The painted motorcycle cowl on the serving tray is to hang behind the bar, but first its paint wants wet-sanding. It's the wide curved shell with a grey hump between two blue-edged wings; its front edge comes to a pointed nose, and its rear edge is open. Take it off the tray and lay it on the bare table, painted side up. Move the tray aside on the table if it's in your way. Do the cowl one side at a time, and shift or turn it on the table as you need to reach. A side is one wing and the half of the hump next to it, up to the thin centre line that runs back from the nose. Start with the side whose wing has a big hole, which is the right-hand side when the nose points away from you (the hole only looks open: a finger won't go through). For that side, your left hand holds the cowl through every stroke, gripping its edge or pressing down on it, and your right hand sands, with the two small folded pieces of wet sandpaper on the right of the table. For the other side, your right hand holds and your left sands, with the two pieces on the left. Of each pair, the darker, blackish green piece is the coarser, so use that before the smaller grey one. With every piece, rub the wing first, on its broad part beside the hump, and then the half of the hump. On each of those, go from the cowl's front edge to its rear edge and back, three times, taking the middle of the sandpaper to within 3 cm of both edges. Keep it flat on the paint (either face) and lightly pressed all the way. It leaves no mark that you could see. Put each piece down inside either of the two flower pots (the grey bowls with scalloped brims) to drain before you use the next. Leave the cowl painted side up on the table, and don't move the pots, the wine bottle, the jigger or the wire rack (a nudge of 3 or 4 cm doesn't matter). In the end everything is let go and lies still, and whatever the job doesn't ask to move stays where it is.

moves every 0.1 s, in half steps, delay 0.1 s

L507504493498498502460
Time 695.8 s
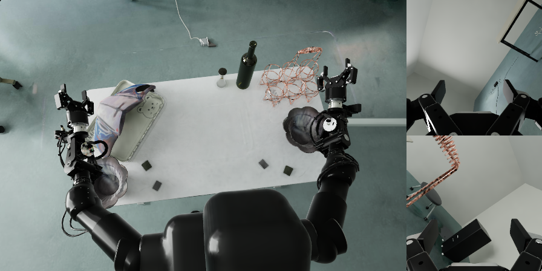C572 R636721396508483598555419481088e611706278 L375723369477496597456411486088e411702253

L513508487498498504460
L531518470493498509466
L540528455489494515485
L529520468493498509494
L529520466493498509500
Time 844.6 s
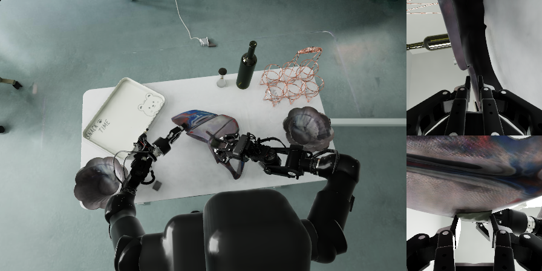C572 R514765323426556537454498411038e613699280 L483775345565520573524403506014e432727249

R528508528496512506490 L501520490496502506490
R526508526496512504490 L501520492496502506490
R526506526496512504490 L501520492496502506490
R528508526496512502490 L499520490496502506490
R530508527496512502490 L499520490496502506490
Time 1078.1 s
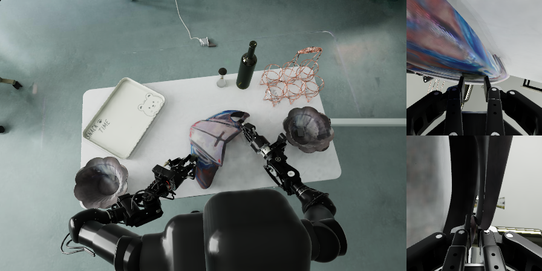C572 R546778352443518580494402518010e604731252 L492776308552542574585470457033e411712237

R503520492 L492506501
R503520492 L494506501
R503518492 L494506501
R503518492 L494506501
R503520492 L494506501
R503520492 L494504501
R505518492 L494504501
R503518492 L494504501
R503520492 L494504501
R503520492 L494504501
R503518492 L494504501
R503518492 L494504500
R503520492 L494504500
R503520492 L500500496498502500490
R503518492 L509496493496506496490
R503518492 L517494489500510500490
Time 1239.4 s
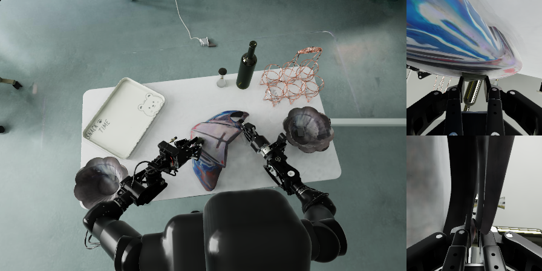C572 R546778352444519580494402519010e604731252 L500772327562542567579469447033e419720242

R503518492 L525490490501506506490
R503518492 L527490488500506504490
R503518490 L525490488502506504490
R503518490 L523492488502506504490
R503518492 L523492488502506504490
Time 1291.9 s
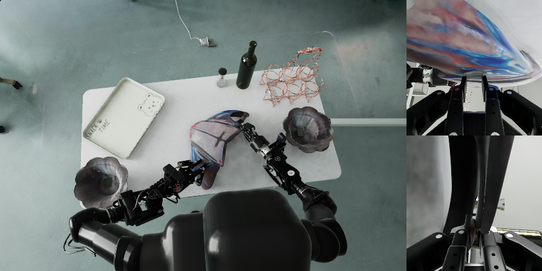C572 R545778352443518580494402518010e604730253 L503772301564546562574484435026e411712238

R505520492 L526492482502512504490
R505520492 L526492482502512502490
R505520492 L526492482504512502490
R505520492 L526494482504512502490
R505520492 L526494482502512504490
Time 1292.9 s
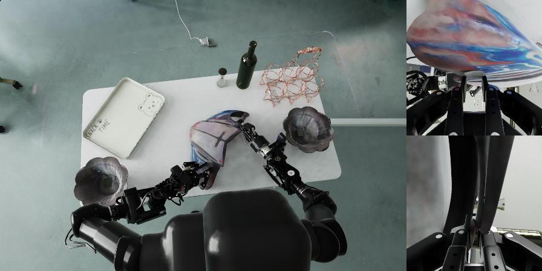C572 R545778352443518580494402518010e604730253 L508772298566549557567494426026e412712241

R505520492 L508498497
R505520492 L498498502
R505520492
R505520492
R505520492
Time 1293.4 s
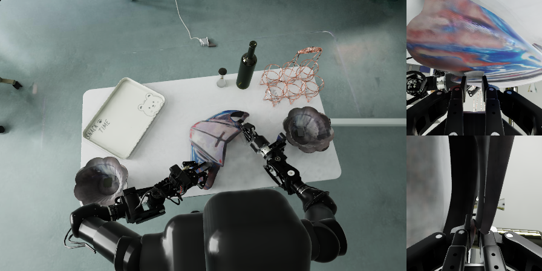C572 R545778352443518580494402518010e604730253 L507772298567549556567494426026e412712241

R505520492 L502498502500494498490e502506496
R505520492 L504498502500484496490e509518489
R505520492 L506498499498482496490e511522485
R505520492 L508500495498492496490e507514491
R505520492 L508500495
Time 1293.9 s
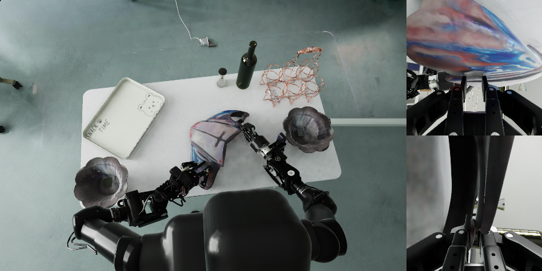C572 R545778352443518580494402518010e604730253 L507772300561548563574493433026e413714239

R505520492 L506500495
R505520492 L506500495
R505520492 L506500495
R505520492 L506500495
R505520492 L506500495
R505520492 L506500495
R505520492 L506500495
R505520492 L506500495
R505520492 L506500495
R505520492 L506500495
R505520492 L506500495
R505520492 L506500495
R505520492 L511498491496506496490
R505520492 L515496487495510492490
R505520492 L517496487496512496490
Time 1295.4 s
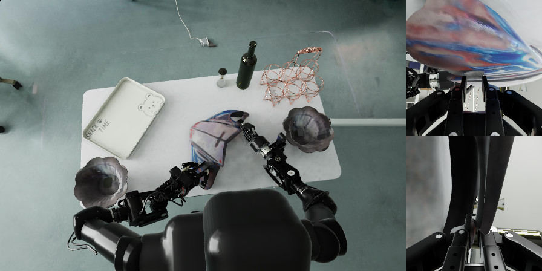C572 R545778352443518580494402518010e604730253 L508772299564548561572491432026e413714239

R505520492 L517496487500510502490
R505520492 L521496486504510504490
R505520492 L524496482504512504490
R505520492 L526496480502512504490
R505520492 L526498478504512504490
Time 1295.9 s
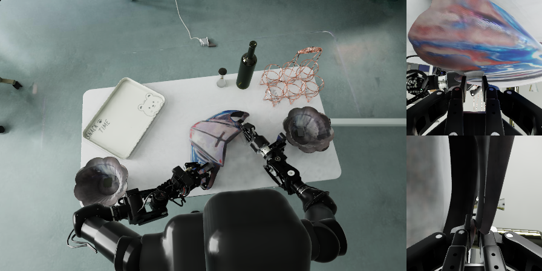C572 R545778352443518580494402518010e604730253 L510771297566549557567494426026e413713241

R505520492 L526498478504512504490
R505520492 L522498482502510504490e506494525
R505520492 L520498482500508502490e504492524
R505520492 L522498482505508508490
R505520492 L522500482511506515490
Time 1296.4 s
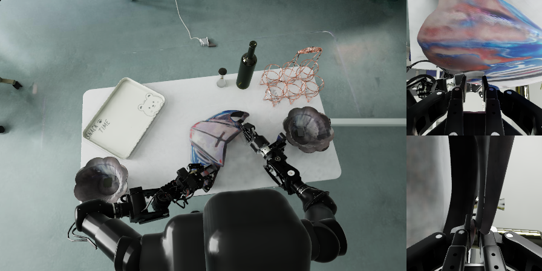C572 R545778352443519580494402518010e604730253 L513771295567550555563501422026e414713245

R505520492 L520500482509506513490
R505520492 L517502483502506504490
R505520492 L513504487
R505520492 L509504489
R505520492 L509504491
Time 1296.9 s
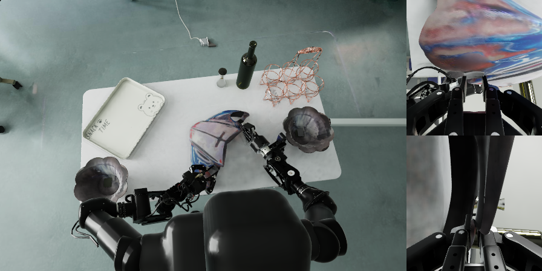C572 R545778352443519580494402518010e604730253 L515771294564552556561510421026e416714246

R505520492 L507502491
R505520492 L507502489
R505520492 L507504489
R505520492 L507504491
R505520492 L507502491
R505520492 L507502489
R505520492 L507502489
R505520492 L507502491
R505520492 L507504491
R505520492 L507502489
R505520492 L507502489
R505520492 L502502494500498500490
R505520492 L496502498504494502490
R505520492 L492502501500492498490
R505520492 L488504505495492494490
R505520492 L485504509495492494490
R505520492 L483502513495490494490
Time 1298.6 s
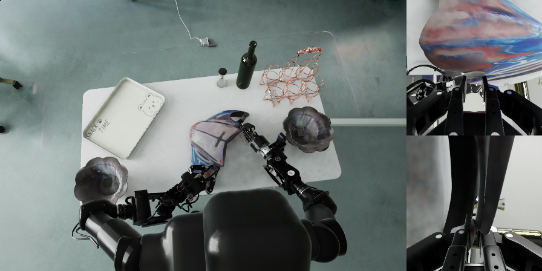C572 R545778352443519580494402518010e604730253 L514771295563551559565508424026e416715245

R505520492 L481502512495490494490
R505520492 L481504512497490494490
R505520492 L483504511497490494490
R505520492 L483504511496490496490
R505520492 L481504510496490496490
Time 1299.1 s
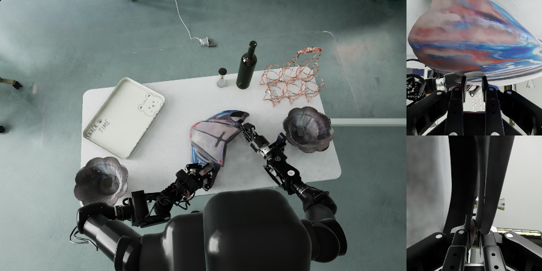C572 R545778352443519580494402518010e604730253 L510771297561549562571500430026e415715243

R505520492 L479504512498490496490
R505520492 L479504512498490496490
R505520492 L481506510496490496490
R505520492 L481506510497490494490
R505520492 L479506510496490496490
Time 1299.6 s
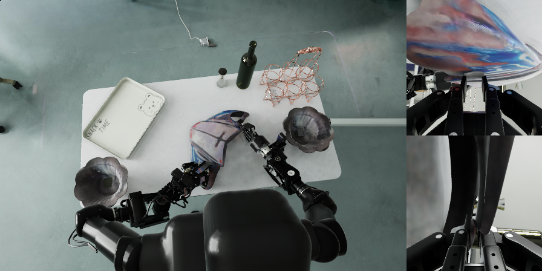C572 R545778352443519580494402518010e604730253 L507772300558547566577495436026e414715240

R505520492 L479506510496490496490
R505520492 L479506508498490496490e498506480
R505520492 L481506508498490496490e500508478
R505520492 L484508505496490496490
R505520492 L483506507496490496490
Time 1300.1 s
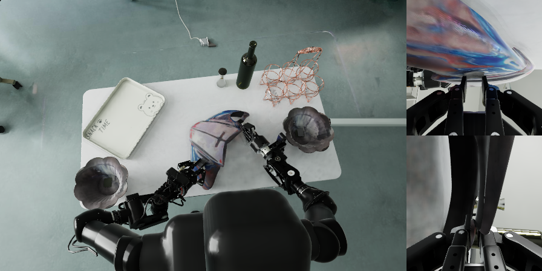C572 R545778352443519580494402518010e604730253 L502773303555546570581490443026e413715237

R505520492 L481508508496490496490
R505520492 L481508508498490496490
R505520492 L481508506498490496490
R505520492 L481508506496490496490
R505520492 L479508508496490496490
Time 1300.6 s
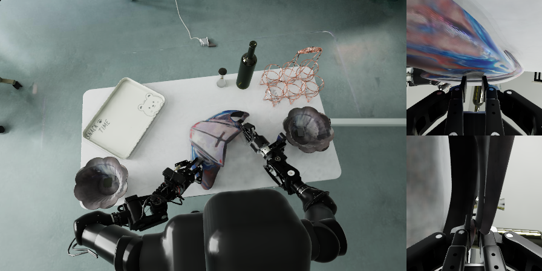C572 R545778352443519580494402518010e604730253 L499773304551545573585485449026e413716235

R505520492 L479510508496490496490e502508476
R505520492 L479510506497490494490e502510474
R505520492 L486508501497492492490
R505520492 L488508501497492494490
R505520492 L490508501498494498490
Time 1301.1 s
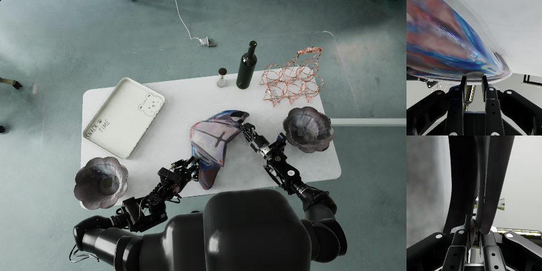C572 R545778352443519580494402518010e604730253 L495775306548544576588479457026e413717231

R505520492 L488506503497496492490
R505520492 L484508505493496485490
R505520492 L484508505495496490490
R505520492 L490506501
R505520492 L498506500
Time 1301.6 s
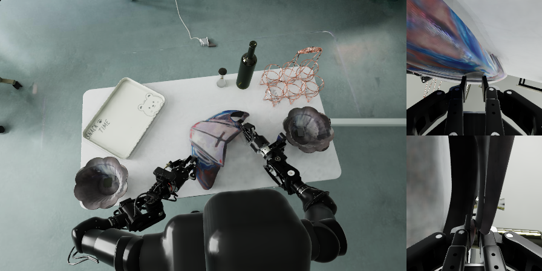C572 R545778352443519580494402518010e604730253 L492775307549542576587471460026e413717230

R505520492 L498506500
R505520492 L498506500
R505520492 L498504498
R505520492 L498504498
R505520492 L498504498
R505520492 L498504498
R505520492 L498504498
R505520492 L498504500
R505520492 L498504500
R505520492 L498504498
R505520492 L498504498
R505520492 L498504498
R505520492 L498504500
R505520492 L504500494496502496490
R505520492 L513496491497506492490
R505520492 L517494489498510498490
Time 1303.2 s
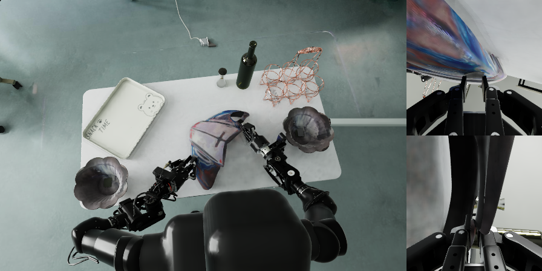C572 R545778352443519580494402518010e604730253 L492776307550542576586469460026e413717230

R505520492 L523492488502512502490
R505520492 L527490486502512504490
R505520492 L529488486502512504490
R505520492 L531488485502514504490
R505520492 L527490486504512502490
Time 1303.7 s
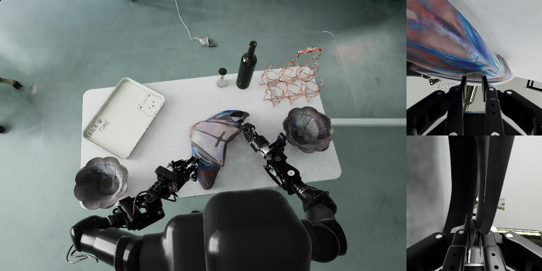C572 R546778352443519580494402518010e604730253 L495775306554543572584473454026e412716231

R505520492 L527490486504512502490
R505520492 L527490486502512504490
R505520492 L529490486502512504490
R505520492 L529490486502512502490
R505520492 L529490486502512502490
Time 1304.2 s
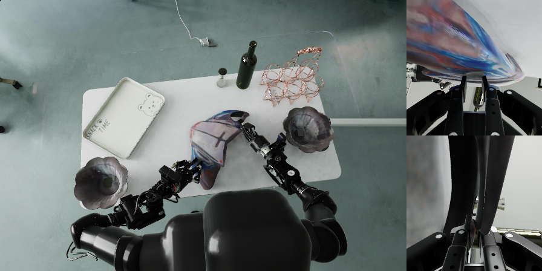C572 R546778352443519580494402518010e604730253 L499774304557545569582478446026e412715233

R505520492 L529490484502512502490
R505520492 L529490484502512502490
R505520492 L529490484502512502490
R505520492 L529490484502512502490
R505520492 L527492484502512502490
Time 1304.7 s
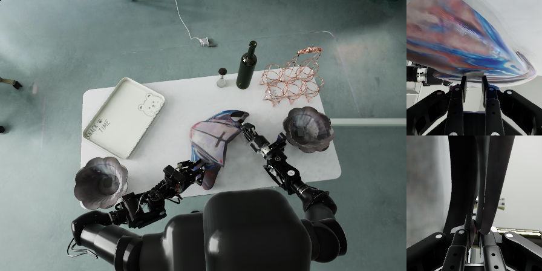C572 R546778352443519580494402518010e604730253 L503773302560546565578483440026e412715235

R505520492 L525492484504512502490
R505520492 L526492482504512502490
R505520492 L528492482502512502490
R505520492 L528492482502512504490
R505520492 L528494482502514504490
